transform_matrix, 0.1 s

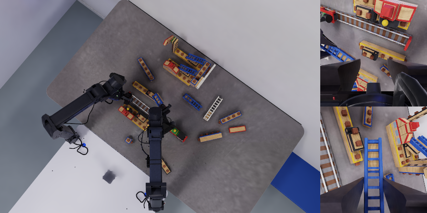R 437 -3 148, 59 24 -77, 80 -25 54, 31. L 365 159 193, 29 -38 -88, -16 88 -44, 46. Camera 296 -116 1526, 10 9 -99, 61 -79 -1
right matrix: 0.065 0.804 0.592 0.437 0.937 -0.253 0.241 -0.003 0.344 0.539 -0.769 0.148; gripper: 0.031
left matrix: -0.944 -0.162 0.287 0.365 -0.268 0.885 -0.381 0.159 -0.192 -0.437 -0.879 0.193; gripper: 0.046

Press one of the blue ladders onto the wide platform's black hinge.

right matrix: 0.097 0.758 0.645 0.443 0.919 -0.318 0.235 -0.005 0.383 0.570 -0.727 0.160; gripper: 0.000
left matrix: -0.884 -0.333 0.329 0.385 -0.446 0.811 -0.379 0.140 -0.140 -0.482 -0.865 0.195
